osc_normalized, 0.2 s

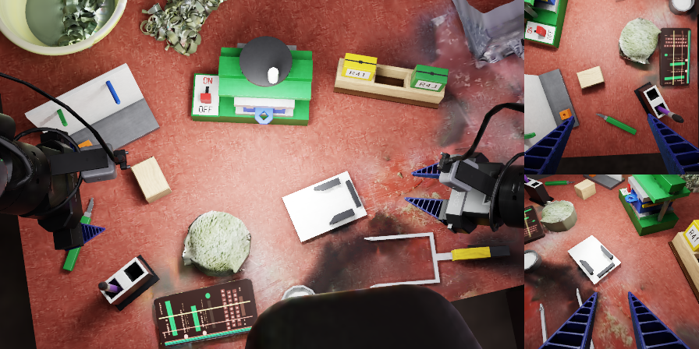R 321 -229 113, 32 71 -63, 91 -42 -2, 41. L 348 253 194, 2 -39 -92, -100 -8 1, 97. Camera 133 36 1120, 23 -3 -97, -12 -99 0

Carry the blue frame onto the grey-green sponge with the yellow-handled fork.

[-0.223, -0.260, -0.119, -0.096, 0.030, 0.231, 0.14, 0.000, 0.000, 0.000, 0.000, 0.000, 0.000, -0.88]
